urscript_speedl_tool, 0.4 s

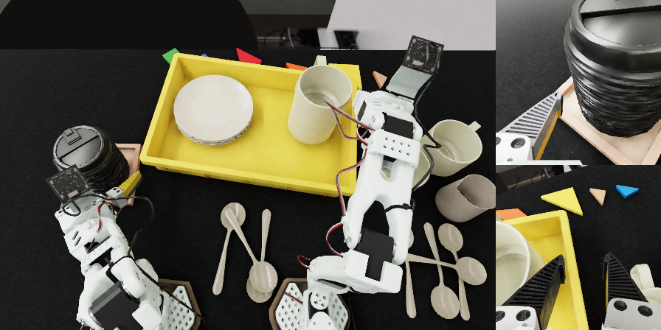R 225 402 300, 25 62 74, 94 2 -33, 23. L -253 501 180, -59 46 66, 78 15 60, 97. Camera 559, 3 91 42, 100 -3 0

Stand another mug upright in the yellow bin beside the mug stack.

speedl(in_tool([-0.137, 0.220, -0.034, -0.60, -0.24, 0.53]), a=5) # right
rq_move(199) # right
speedl(in_tool([0.000, 0.000, 0.000, 0.00, 0.00, 0.00]), a=5) # left
rq_move(30) # left
